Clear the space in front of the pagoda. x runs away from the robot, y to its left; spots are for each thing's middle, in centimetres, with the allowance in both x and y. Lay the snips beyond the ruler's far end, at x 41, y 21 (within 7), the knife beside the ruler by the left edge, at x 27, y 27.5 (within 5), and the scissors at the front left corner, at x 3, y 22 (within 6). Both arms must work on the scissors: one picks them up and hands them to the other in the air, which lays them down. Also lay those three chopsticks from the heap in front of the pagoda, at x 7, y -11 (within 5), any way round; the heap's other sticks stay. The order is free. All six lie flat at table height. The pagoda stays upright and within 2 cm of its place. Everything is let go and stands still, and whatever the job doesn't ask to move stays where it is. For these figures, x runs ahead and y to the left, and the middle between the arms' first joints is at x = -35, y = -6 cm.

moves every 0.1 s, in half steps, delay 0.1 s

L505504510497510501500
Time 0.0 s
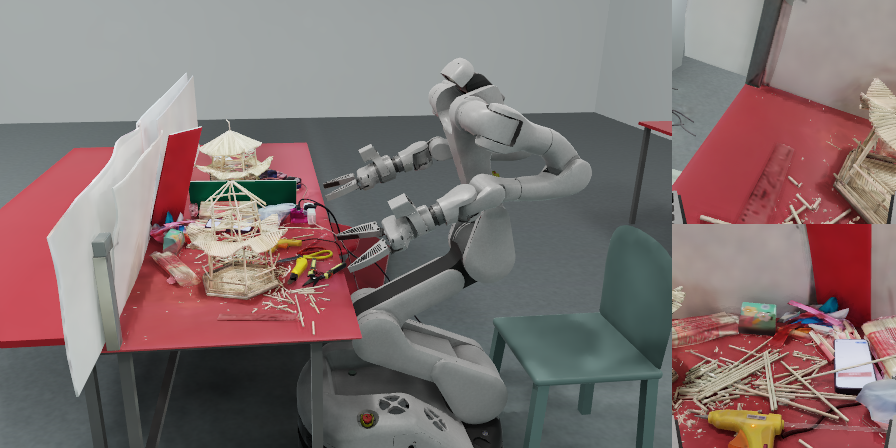C520 R488664765407536493492498600119e652621757 L503665633408538490477471593119e663621663

L508508521494522501500
L514516537493536500500e520482409
L516518549490546501500e518480386
L520522558486554500500
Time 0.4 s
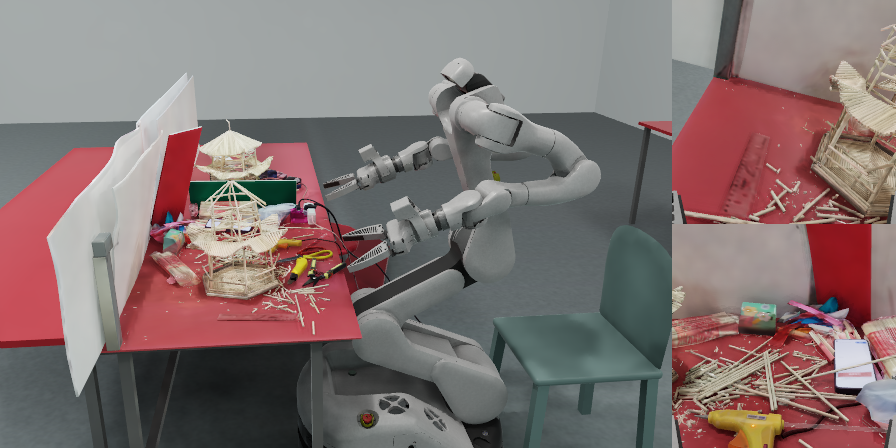C520 R488664765407536493492498600119e652621757 L505667637408538505495475597119e666619653

L522522559486556500500
L520520558487556501500
L520520558486556503500
L515520555486556503500
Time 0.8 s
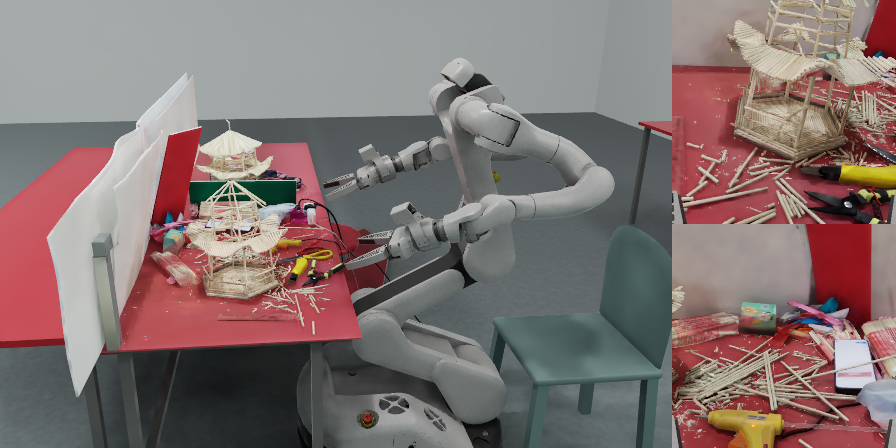C520 R488664765407536493492498600119e652621757 L510672649416540537533484593119e663618632

L513522551486556503500
L506520549486556503500
L501520546485556502500
L494518543483556504495
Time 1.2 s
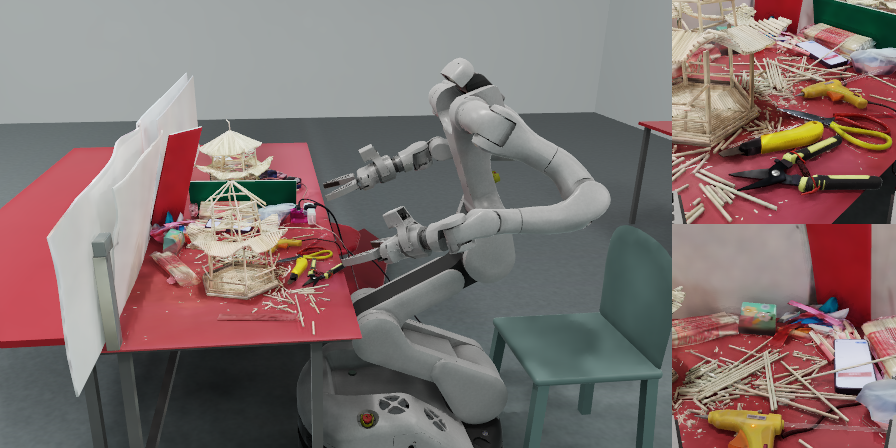C520 R488664765407536493492498600119e652621757 L514676660436543563567492574119e651621612

L489518543485556505495
L482516539485556505483
L476516537483556504486
L465514532482554505480e324458416
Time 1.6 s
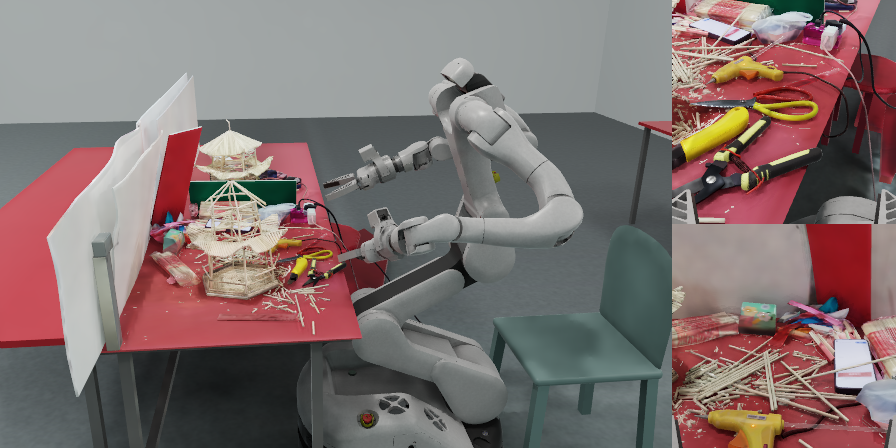C520 R488664765407536493492498600119e652621757 L514681670465549580591497541102e626623594

L458512525484554506487e309442430
L449514517481554507480
L435504513482554510487
L425496521484556511477e302492516
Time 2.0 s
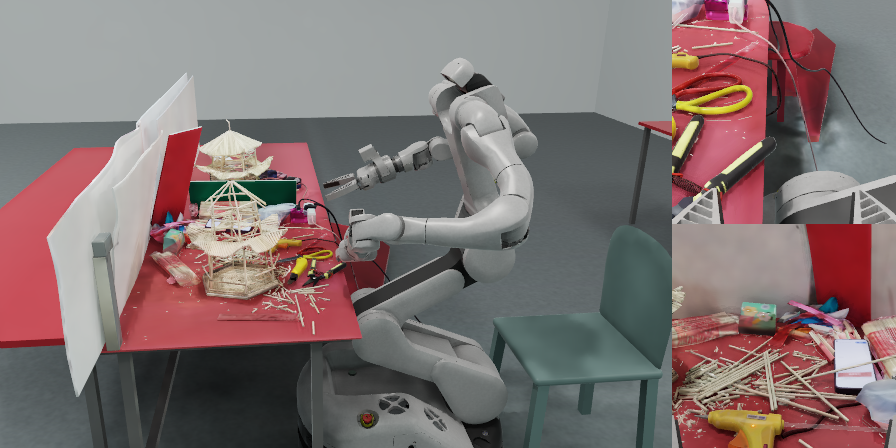C520 R488664765407536493492498600119e652621757 L511688678498556583600498504073e591618583

L418492528485558512483e278444524
L418500531482560513478e264408542
L416504532482562513487e252382572
L423516539482554513495e279398589
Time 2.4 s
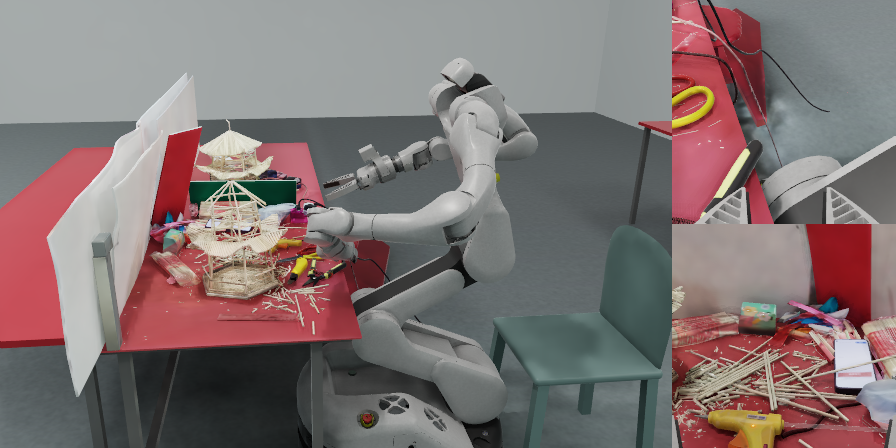C520 R488664765407536493492498600119e652621757 L506692686522560577596498474040e560615588

L429530545482546513500e312420605
L441528541487532513500e368444587
L454512539494514513500e431468556
L478502526500502507500
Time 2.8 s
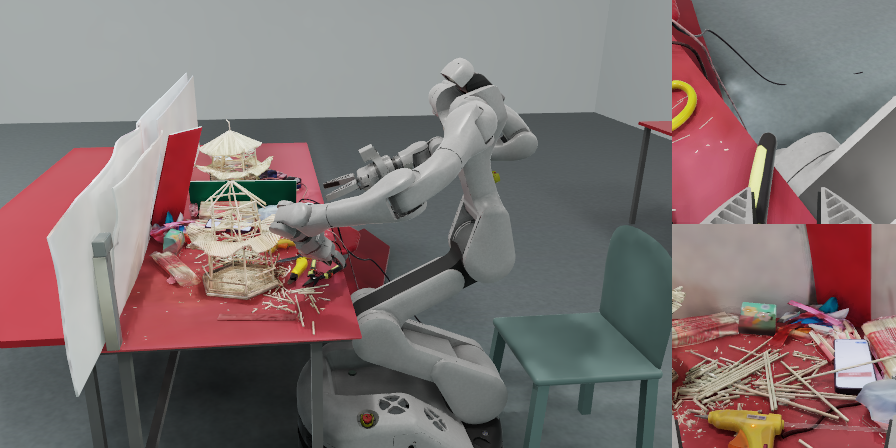C520 R488664765407536493492498600119e652621757 L498699694536567565588499452036e533605601

L495498508
hold
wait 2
L496506507
L491514513500498500500
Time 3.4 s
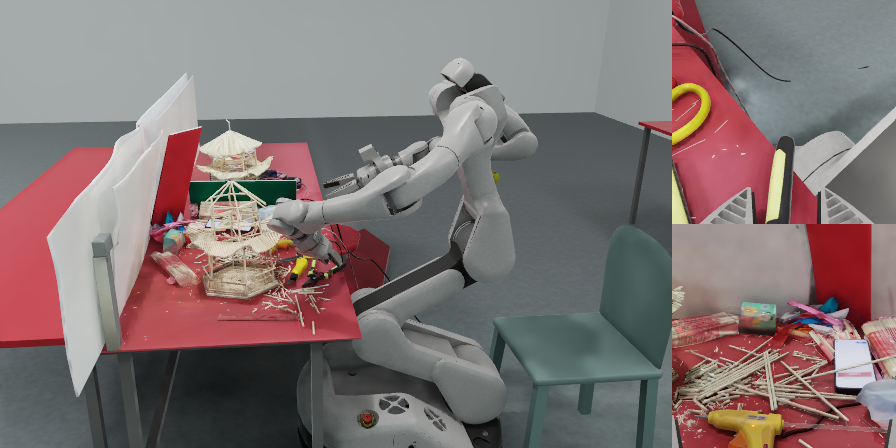C520 R488664765407536493492498600119e652621757 L497699696535568565588501452036e531604604

L496520514
L505526510e485494516
L508528510e482490517
L495516511
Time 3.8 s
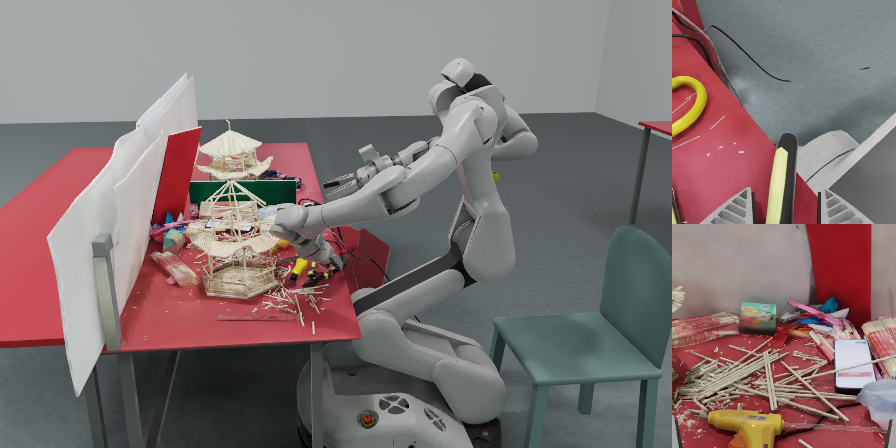C520 R488664765407536493492498600119e652621757 L498704699535567565588500452036e529605606

L496508507
L499504502
L501504498500500500464
L501504498500500500464
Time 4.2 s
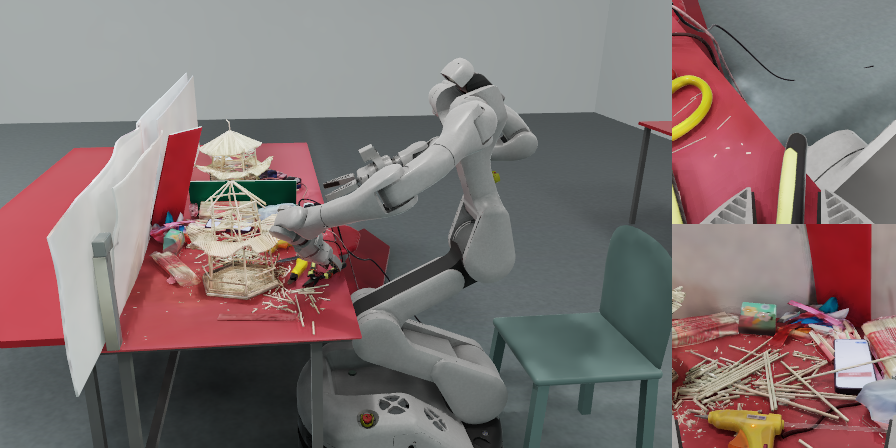C520 R488664765407536493492498600119e652621757 L497705700535567565588501452028e528604607

L499504497500500500482
L499502497500500500482
L499502497498500499482
L497486493
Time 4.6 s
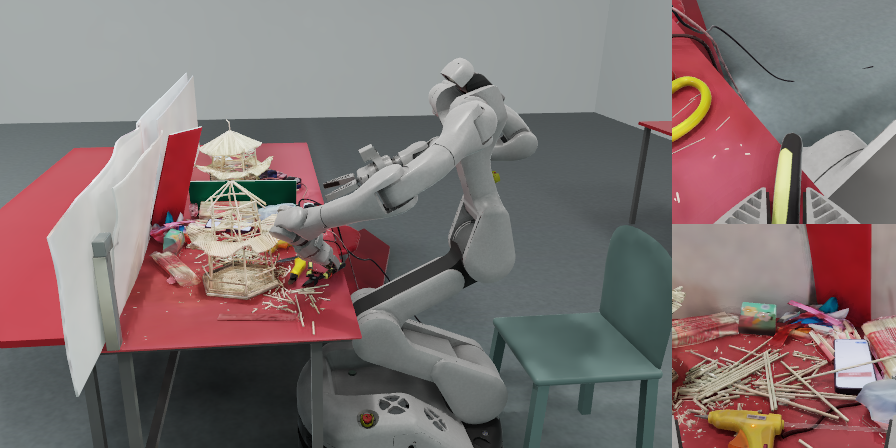C520 R488664765407536493492498600119e652621757 L497705700535567565588501452019e528604607

L495468490
L498448485
L500438478e507450474
L502448478e506450475
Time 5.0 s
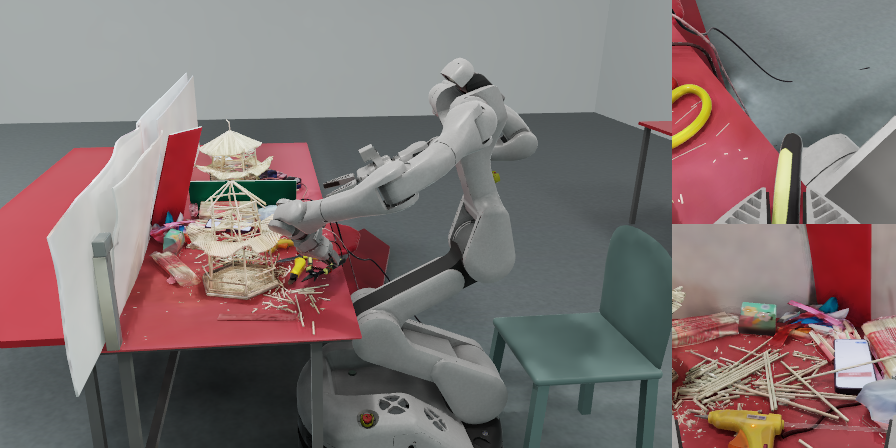C520 R488664765407536493492498600119e652621757 L497699698536567565588500452019e529601605

L499460483
L499476494
L499490497
L500496500
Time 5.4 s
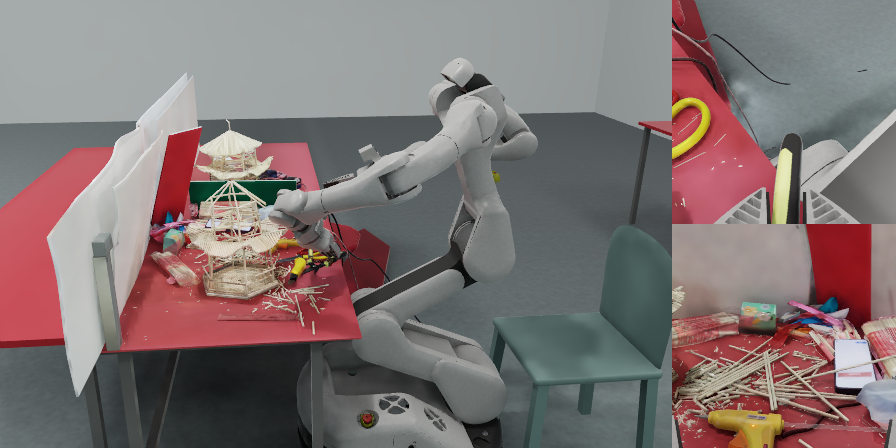C520 R488664765407536493492498600119e652621757 L498693695535568565588501452019e530595602

L502496501
L502496501
L502496501
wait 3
L502498475500492500490
L502496449500484500490
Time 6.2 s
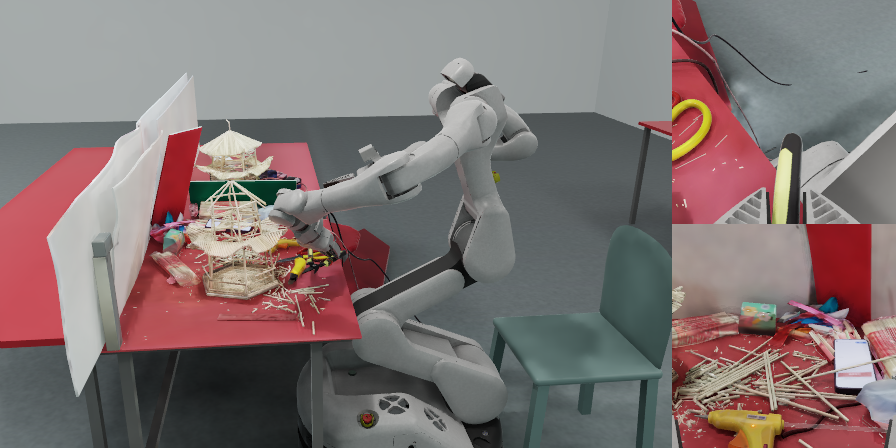C520 R488664765407536493492498600119e652621757 L498692694534568565588501453019e532594600

L501494410500472500490
L502492385500462500490
L500492367500458500490
L497492360500456500490
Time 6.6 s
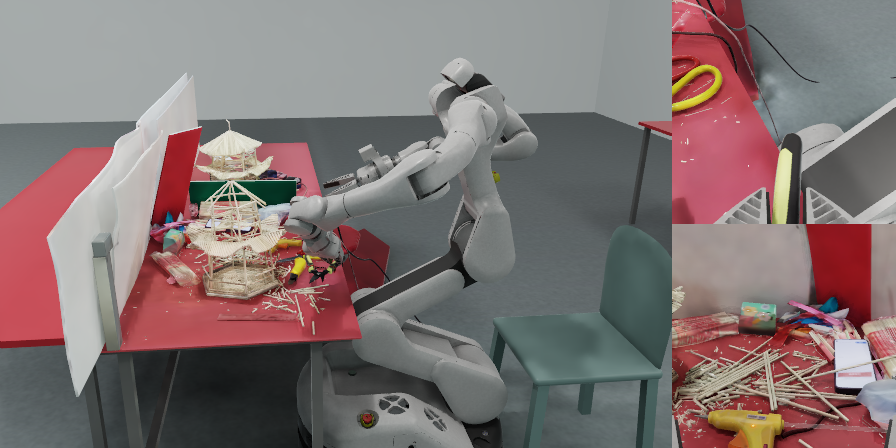C520 R488664765407536493492498600119e652621757 L498691676521567571596500472019e546590588

L479494366499454502490
L463494369499452502490
L436496381500452500490
L417500388500450500490
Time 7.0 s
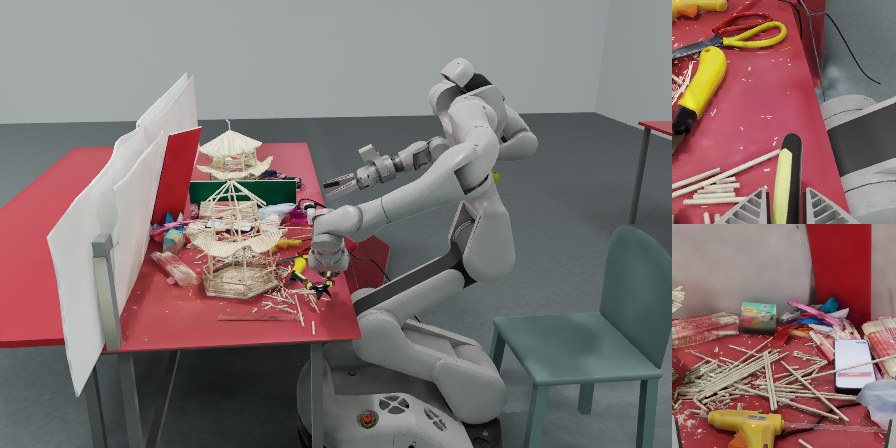C520 R488664765407536493492498600119e652621757 L493689650497567574600500504019e564585579

L399504405499452502490
L390506416497456501490
L381504431497458501490
L375504444499458502490
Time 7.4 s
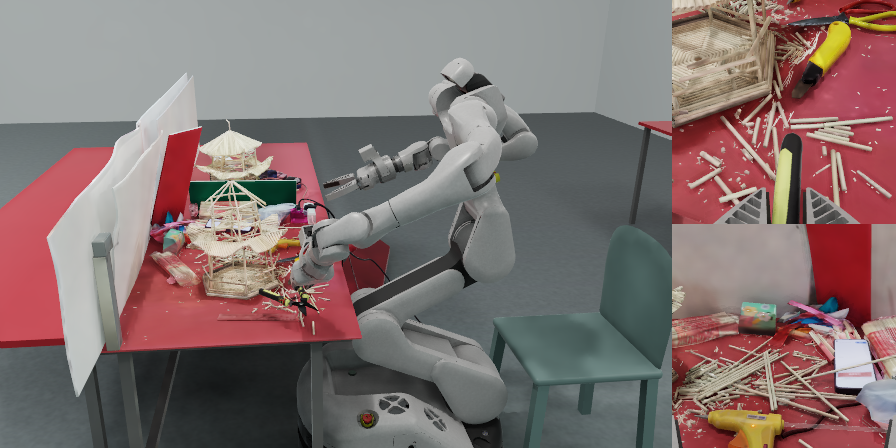C520 R488664765407536493492498600119e652621757 L472690632473568568593500537019e565585579

L369504456500458500490
L367508467500458500490e463524514
L365508485499458502490e460528517
L383532497500458496490
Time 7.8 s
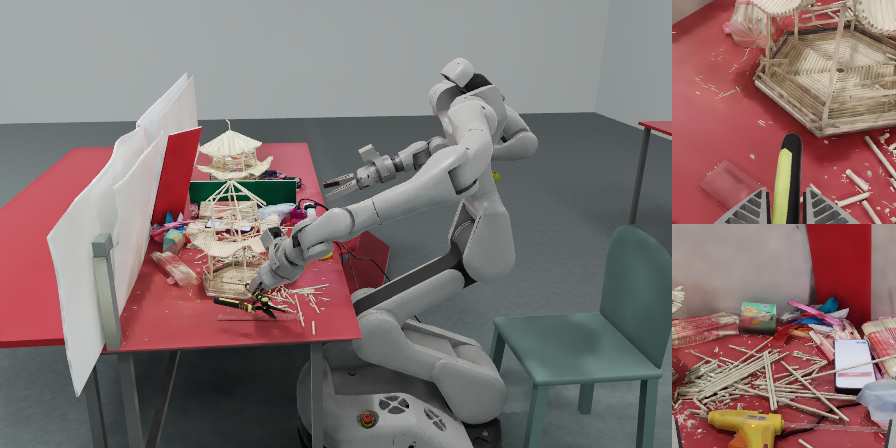C520 R488664765407536493492498600119e652621757 L444688624451567557577502564019e557587582

L379526511499460497490
L367512522500460500490
L370512533500460500490
L368512536500460500490e425542561
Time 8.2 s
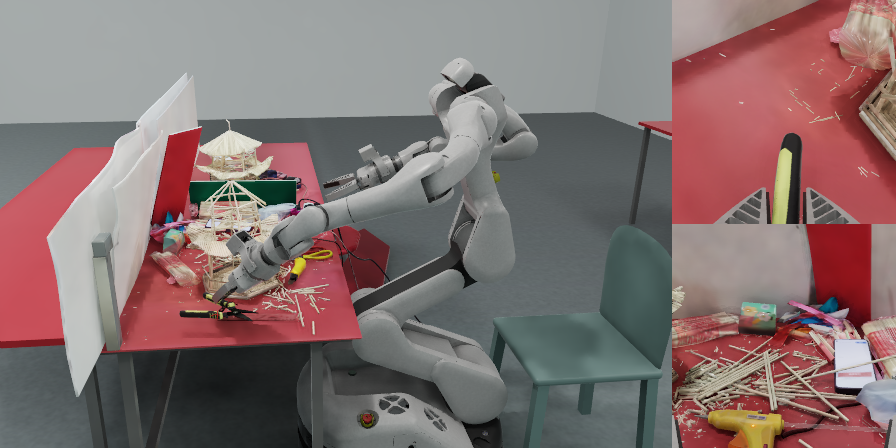C520 R488664765407536493492498600119e652621757 L418693625438568539553500585019e545593589

L375514539500464500490e422546574
L396538540499468497490
L430548531499480497490
L452542526502492501490
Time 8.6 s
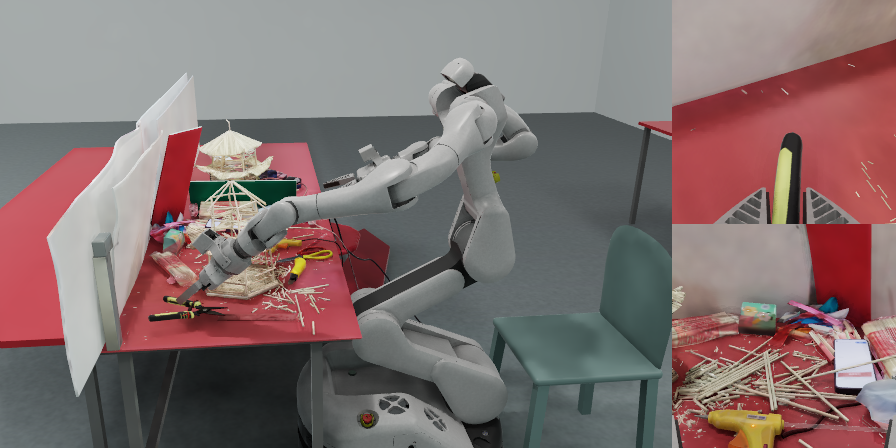C520 R488664765407536493492498600119e652621757 L395698630430568522531501595019e531600602

L471532512
L486528507
L492514502499500502526
L496504500499500502526
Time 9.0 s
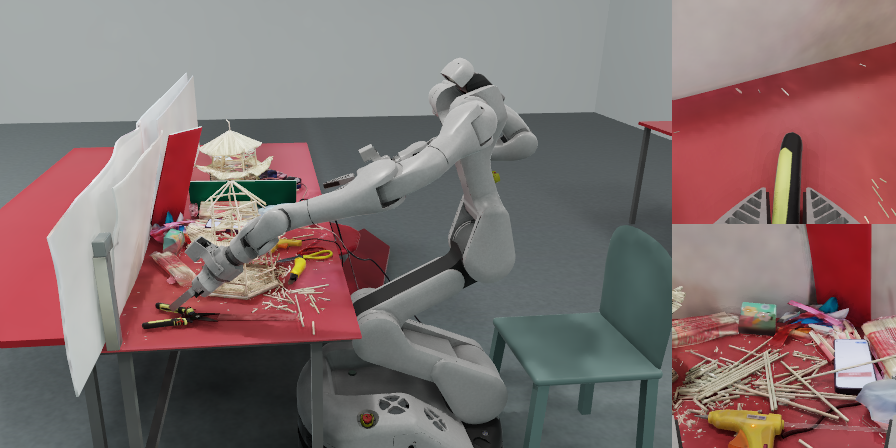C520 R488664765407536493492498600119e652621757 L390703632429568521528500596021e524603612

L497500501499500502522
L499500497500500500505
hold
hold
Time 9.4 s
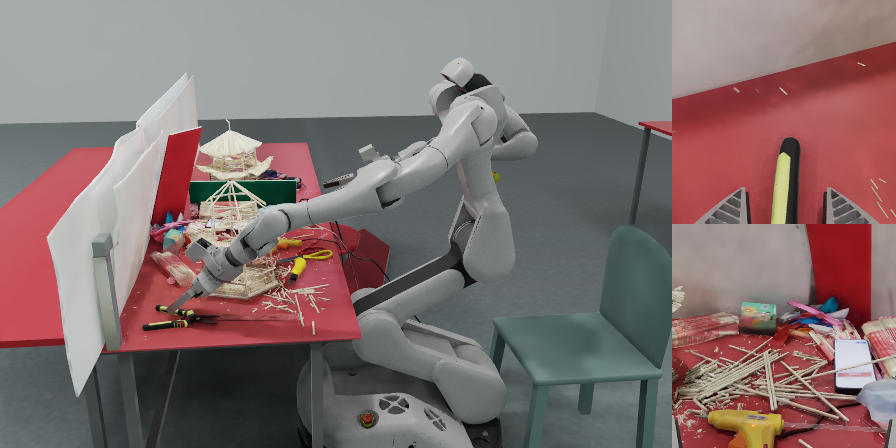C520 R488664765407536493492498600119e652621757 L389704633429568521528500596043e524603612

hold
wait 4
L509476496
L520452494
L560440481499506502500
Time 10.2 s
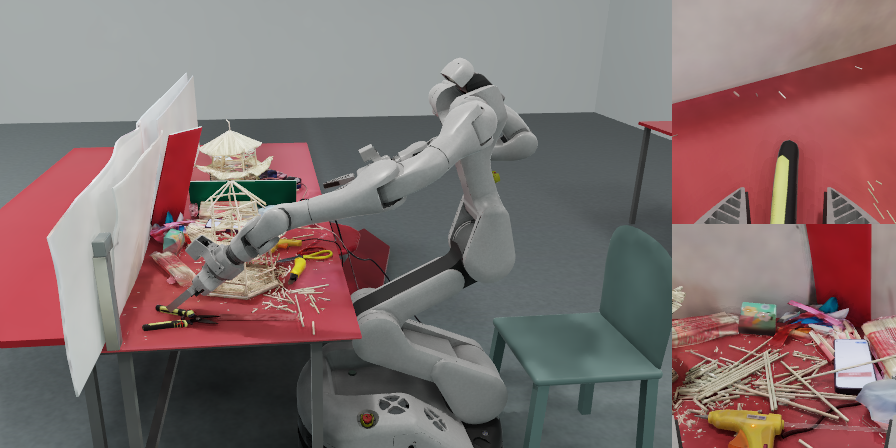C520 R488664765407536493492498600119e652621757 L390701633429567521529500596044e527602608

L591440473501514503500
L622468462502524504500
L637492460503530507500
L641502457502530508500e617492432
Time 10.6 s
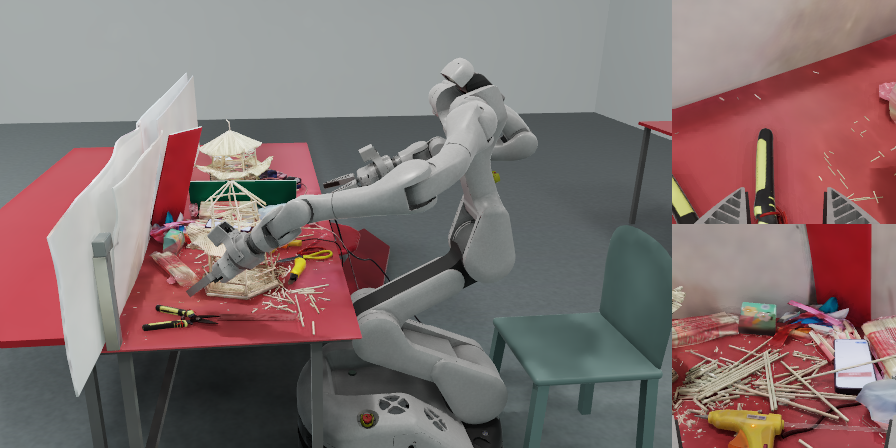C520 R488664765407536493492498600119e652621757 L409690630430564532542500591044e544597591

L642504460501530506500e609490449
L647512478502532504500
L649512491503536507500
L636506521504538509500
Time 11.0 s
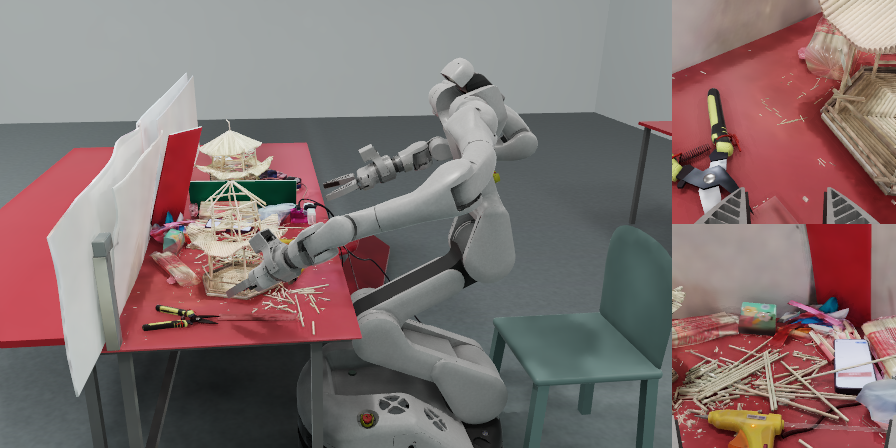C520 R488664765407536493492498600119e652621757 L437689626437559550563502578044e563594581

L628508544504538509500
L607506581505538508500
L589506602505536508500
L570506621505536508500
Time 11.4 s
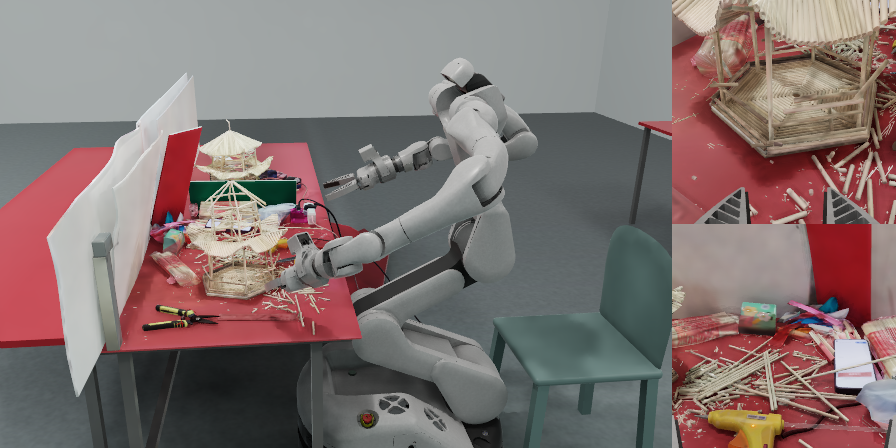C520 R488664765407536493492498600119e652621757 L460689637449553567582505558044e571593579

L561506627505534508500e496538507
L547504634506534509505e488550511
L555524640507534504505
L533512642506534506510
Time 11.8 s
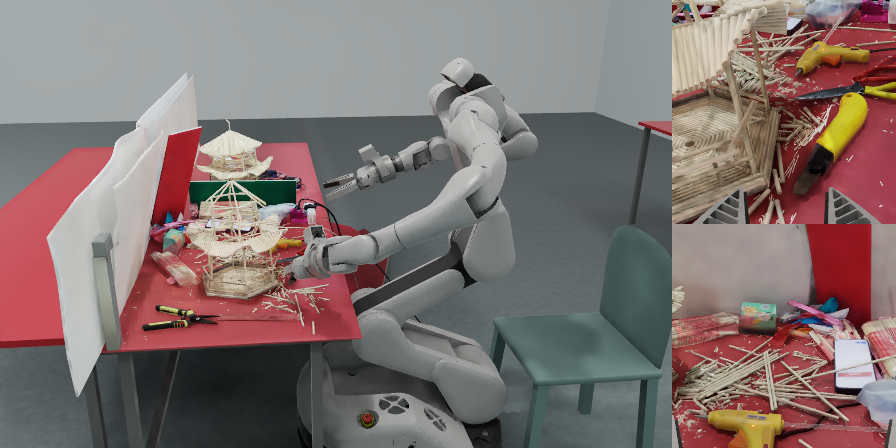C520 R488664765407536493492498600119e652621757 L471690662464549580593510536046e568600581

L513500643506534509508
L501504636506528506510
L495508627504522505507
L489516607502514504500e459558545
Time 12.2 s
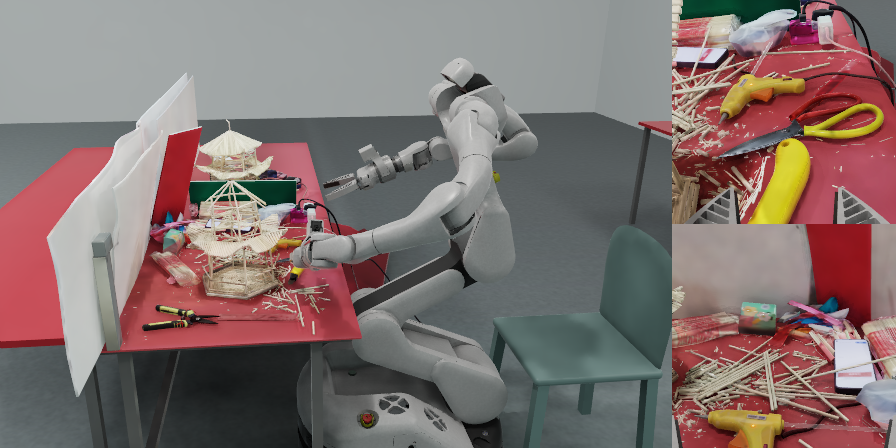C520 R488664765407536493492498600119e652621757 L474693692482545588598515513059e557613588

L487522594502506501500e469556544
L496528573
L495524556
L494514527
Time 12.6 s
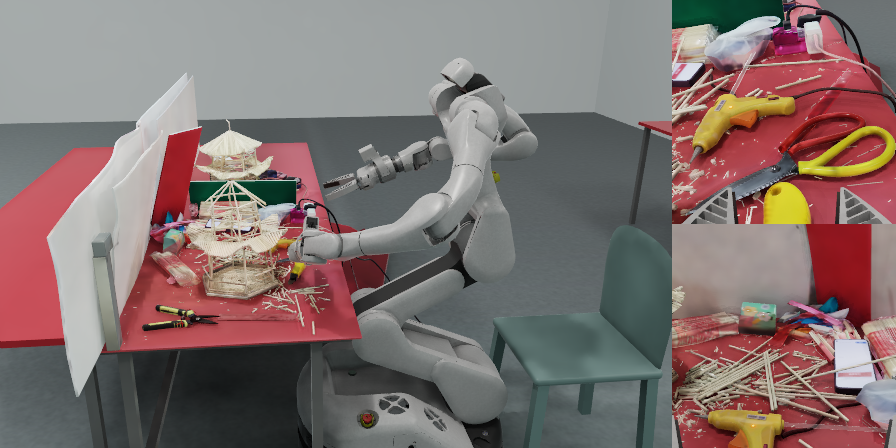C520 R488664765407536493492498600119e652621757 L472696706484544588598516510059e552620594

L496506510
L496504500
L497504498
L497504498
L497504498
L498504499
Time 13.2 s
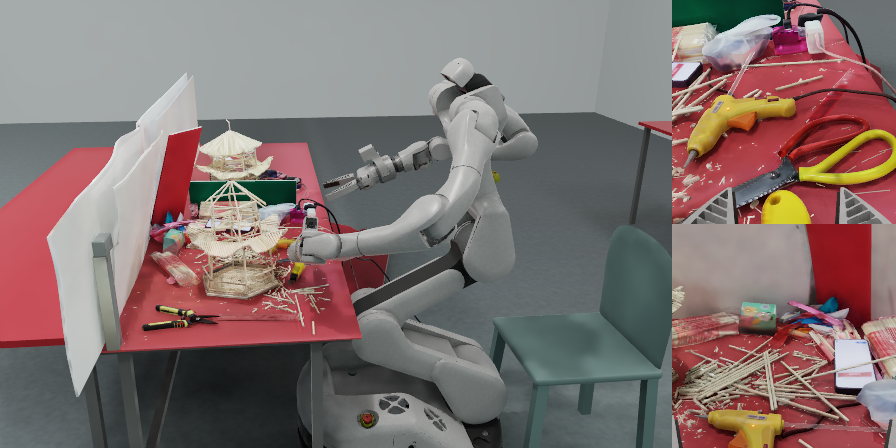C520 R488664765407536493492498600119e652621757 L472697709484544589598515510059e550621596

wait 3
L495512504500496500500
L489522510500492500500
L496526514501494498500
L500526514
